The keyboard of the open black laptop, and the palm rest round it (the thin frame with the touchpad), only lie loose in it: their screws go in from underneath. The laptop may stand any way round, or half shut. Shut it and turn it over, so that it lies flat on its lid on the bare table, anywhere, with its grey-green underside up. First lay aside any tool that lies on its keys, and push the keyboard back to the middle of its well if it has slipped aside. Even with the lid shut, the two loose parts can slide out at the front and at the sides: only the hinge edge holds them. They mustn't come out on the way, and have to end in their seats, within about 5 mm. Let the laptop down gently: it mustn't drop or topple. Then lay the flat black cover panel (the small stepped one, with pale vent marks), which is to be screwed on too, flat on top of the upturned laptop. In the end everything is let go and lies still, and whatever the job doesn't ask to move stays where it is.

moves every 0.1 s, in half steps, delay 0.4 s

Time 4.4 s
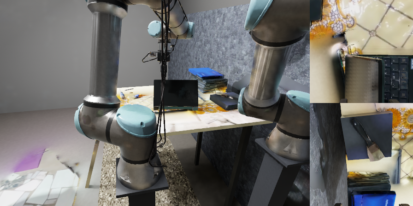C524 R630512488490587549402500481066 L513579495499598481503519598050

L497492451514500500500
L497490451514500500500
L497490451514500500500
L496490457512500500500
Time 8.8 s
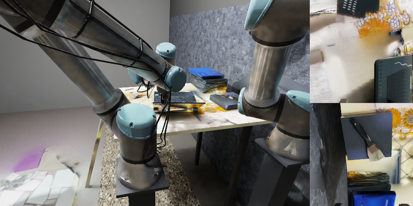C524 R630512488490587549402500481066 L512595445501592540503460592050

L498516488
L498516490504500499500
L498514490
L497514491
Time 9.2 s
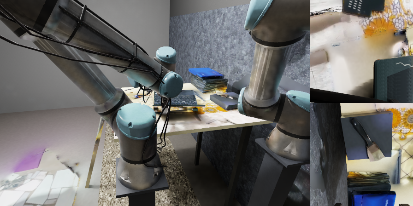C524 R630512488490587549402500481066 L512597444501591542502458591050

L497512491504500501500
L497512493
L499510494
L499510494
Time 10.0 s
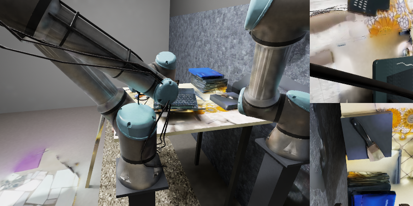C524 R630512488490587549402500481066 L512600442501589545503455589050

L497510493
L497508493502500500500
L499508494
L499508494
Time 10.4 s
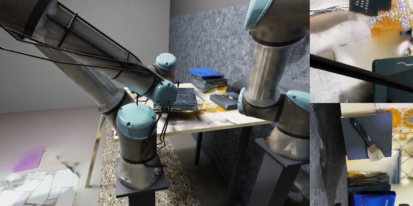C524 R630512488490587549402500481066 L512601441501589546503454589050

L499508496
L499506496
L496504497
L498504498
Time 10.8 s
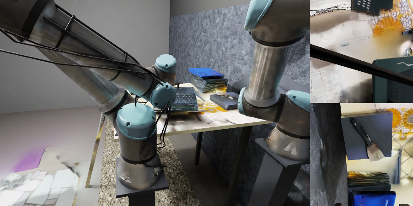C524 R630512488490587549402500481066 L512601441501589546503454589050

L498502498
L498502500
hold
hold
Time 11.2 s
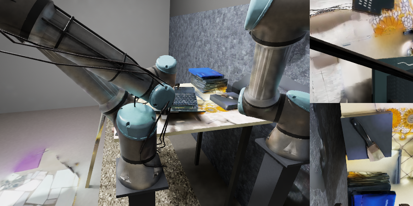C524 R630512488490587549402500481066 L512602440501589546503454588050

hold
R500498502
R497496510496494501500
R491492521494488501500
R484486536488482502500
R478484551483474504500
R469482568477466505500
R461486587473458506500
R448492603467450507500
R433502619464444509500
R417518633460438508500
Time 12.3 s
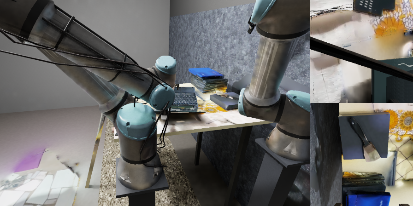C524 R628510491486589544403498474066 L512602440501589546503454589050

R398536642458432508500
R378558649454428507500
R356580648452426507500
R335604643452424507500
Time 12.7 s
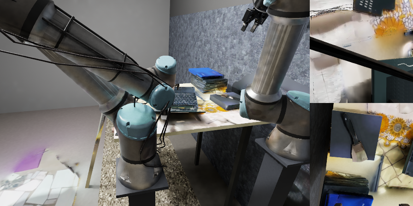C524 R622509505475593526412489454066 L512602440501589546503454589050

R314628632450422507500
R352608595463440504500
R340624581463440504500
R328642565463440503500
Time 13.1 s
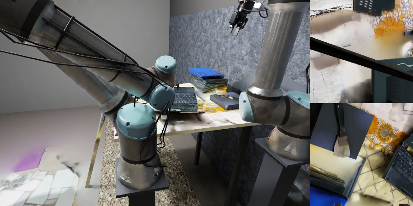C524 R609514521469595503427478436066 L512602440501589546503454589050

R308664554459436504500
R345634537467448501500
R337648520465448503500
R334658503465448501500
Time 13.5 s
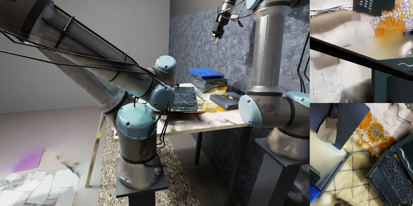C524 R587530535470592474450462422066 L512602440501589546503454589050

R324672487464446501500
R322680473464444501500
R332678458465448501500
R350664451467454501500
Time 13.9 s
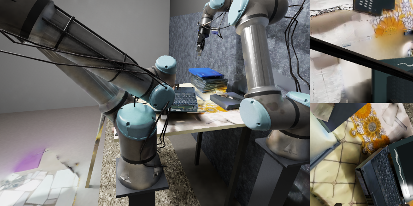C524 R567547540477586455469450419066 L512602440501589546503454589050

R373644446472460500500
R400618451478468501500
R429588461484476500500
R455558475490486500500
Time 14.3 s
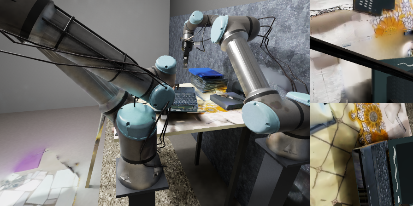C524 R548566537488579440485439422066 L512602440501589546503454589050

R476534486494492499500
R487518492
R494510497
R496506497
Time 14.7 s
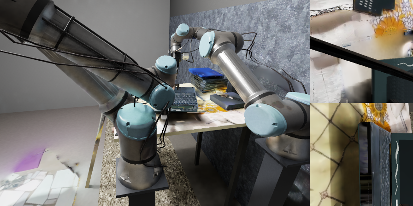C524 R534581531497572431497431428066 L512602440501589546503454589050

R498504500
hold
hold
hold
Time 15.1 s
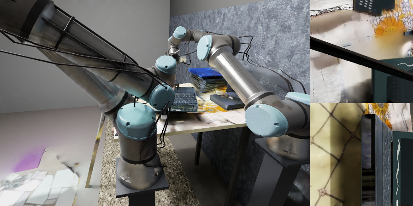C524 R533583530499572430498430428066 L512602440501589546503454589050

hold
hold
hold
R501518482488500502500
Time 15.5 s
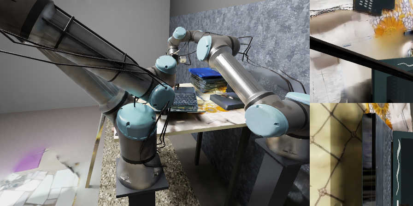C524 R533584530499571430498430429066 L512602440501589546503454589050

R499554443459498502500
R498584407431500502500
R497588398425500503500
R498568419439502501500
R498542447459502502500
R498522471478502501500
R498510488490500500500
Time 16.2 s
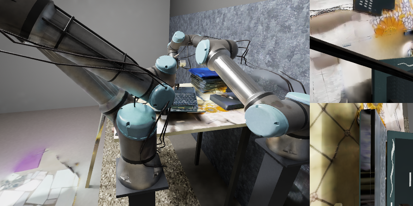C524 R532591523499558418499418442066 L512602440501589546503454589050

R499504494
hold
hold
R500500500500500500460
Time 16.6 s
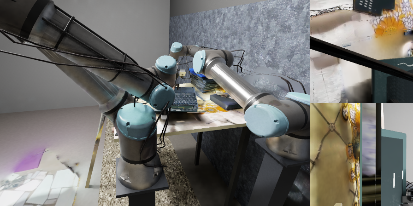C524 R532596516498543410499410457066 L512602440501589546503454589050

R500498500500500500460
R500498500500500500460
hold
R500498500500500500460
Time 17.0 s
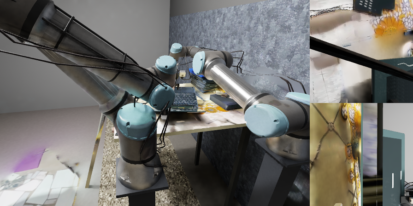C524 R532596516498542409499409458066 L512602440501589546503454589050

R500500500500500500460
R500500500500500500471
R500500500500500500474
R500500500500500500476
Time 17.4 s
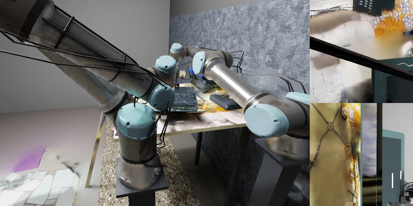C524 R532596516498542409499409458036 L512602440501589546503454589050

R500500500500500500476
R500500500500500500476 L500504510
L501506522502498498500
L501508535
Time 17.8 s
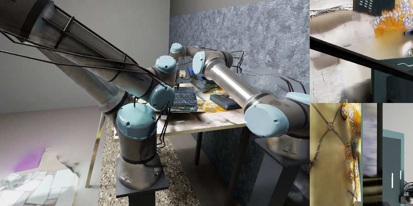C524 R532596516498542409499409458024 L512602440501589546503454589050

L500510542
L501510547
L500508538
L500480538
L500452538
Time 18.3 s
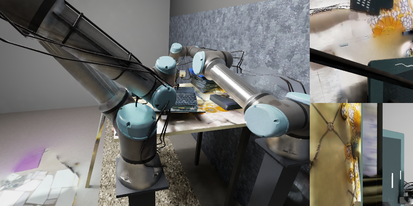C524 R532596516498542409499409458024 L512603443501588547502453588050

L502428541
L501414545
L502406553
L501406557
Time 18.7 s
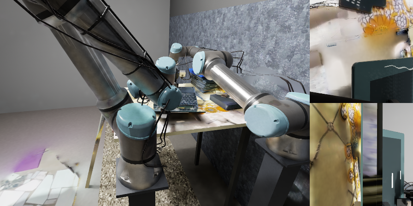C524 R532596516498542409499409458024 L512603447501588547502453588050

L501410563
L502414567
L501420573498500500500
L500426579
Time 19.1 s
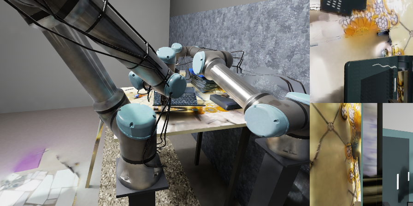C524 R532596516498542409499409458024 L512594452501588547502453588050

L501440573494500501500
L500454565494500501500
L501464557492500501500
L500472553492500501500
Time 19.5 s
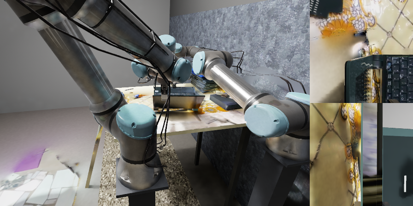C524 R532596516498542409499409458024 L512584460501588547502453588050

L502478541494500499500
L500482540494500499500
L502486543494500499500
L501486545494500499500
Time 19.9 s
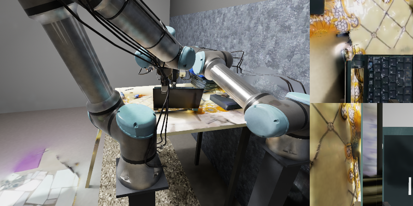C524 R532596516498542409499409458024 L513578468501590544502456590050

L501488549492500501500
L500490540494500501500
L500492540494500501504
L500494542494500501500
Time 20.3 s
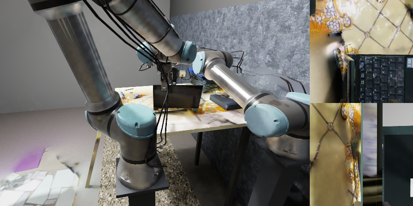C524 R532596516498542409499409458024 L513576473501591542502458591050

L501496545494500499500
L501496549494500499500
L500498540
L500500540494500499506
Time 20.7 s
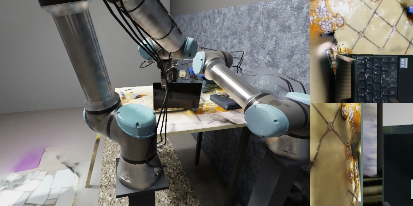C524 R532596516498542409499409458024 L513575478501592539502461592050

L500500542494500501506
L501502545492500501506
L501504549492500501506
L500504540494500501500
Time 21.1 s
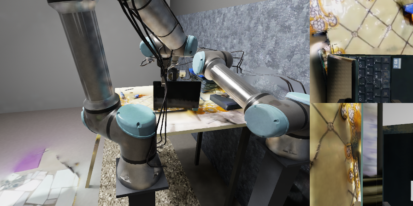C524 R532596516498542409499409458024 L513575483501593537502463593054

L500506540494500499506
L500508540494498499506
L501508545494498499506
L501510547494500501506
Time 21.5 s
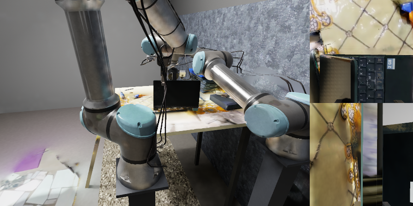C524 R532596516498542409499409458024 L513575488501594534503466594060

L500510538
L500512538494500501506
L500514540494500499506
L500516542494500499506
